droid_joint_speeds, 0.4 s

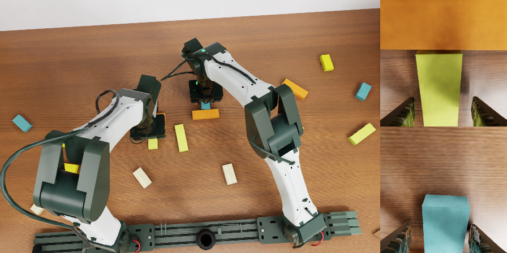R joints 27 141 117 -66 -2 26, 417 -28 14, -1 2 -100, 2 -100 -2, 49. L joints -17 108 65 -47 2 -18, 305 148 19, -1 -3 -100, 2 -100 3, 48. Camera 54 31 787, 33 -1 -94, -6 -100 -1

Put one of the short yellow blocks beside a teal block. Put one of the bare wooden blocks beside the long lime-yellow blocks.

[-0.05, -0.09, 0.15, -0.29, 0.05, 0.16, 0.38, -0.04, -0.19, -0.01, -0.26, -0.04, -0.12, 0.38]
